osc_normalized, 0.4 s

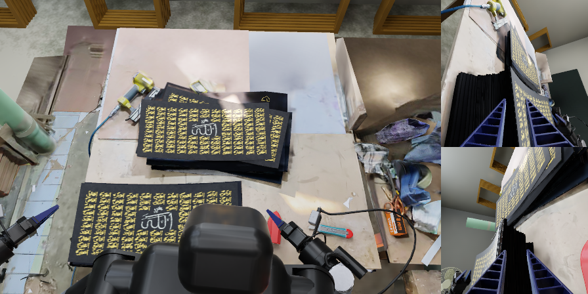R 253 -173 136, 74 62 -25, 4 -42 -91, 30. L 207 523 180, 81 -53 -26, -1 -46 89, 30. Camera 3 -20 1156, 42 3 -90, 7 -100 0

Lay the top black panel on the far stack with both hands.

[-0.146, 0.181, -0.007, 0.210, 0.063, -0.040, 0.42, -0.194, -0.038, -0.093, -0.218, 0.048, 0.070, 0.42]
